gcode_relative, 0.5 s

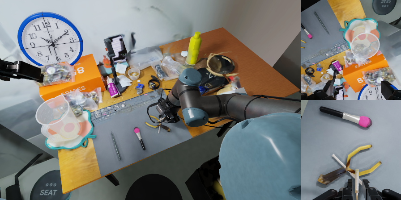R 483 -37 21, 2 27 -96, 79 58 18, 22. L 379 356 413, 47 -1 -88, 3 100 0, 88. Camera 73 5 752, 58 3 -82, 3 -100 -1

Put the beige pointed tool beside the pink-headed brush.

T1 G91 G1 X0.9 Y-0.3 Z1.8 A-0.3 B-0.2 C-0.1 S0.4
